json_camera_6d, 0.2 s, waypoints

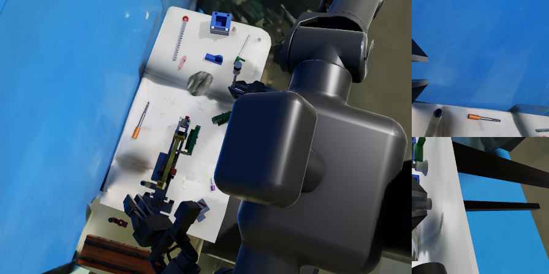R 94 -158 1178, -58 -37 73, -65 75 -14, 15. L -180 162 908, -59 -59 54, 61 10 78, 22. Camera 1150, 0 -19 -98
{"right": {"position": [0.094, -0.158, 1.178], "rotation": [0.490, 0.553, 0.673, -0.649, 0.747, -0.142], "gripper": 0.015}, "left": {"position": [-0.180, 0.162, 0.908], "rotation": [0.520, -0.798, -0.303, 0.614, 0.103, 0.783], "gripper": 0.022}}

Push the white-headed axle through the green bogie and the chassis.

{"right": {"position": [0.093, -0.163, 1.155], "rotation": [0.491, 0.549, 0.677, -0.643, 0.752, -0.144], "gripper": 0.000}, "left": {"position": [-0.180, 0.162, 0.908], "rotation": [0.530, -0.794, -0.298, 0.607, 0.109, 0.788], "gripper": 0.024}}
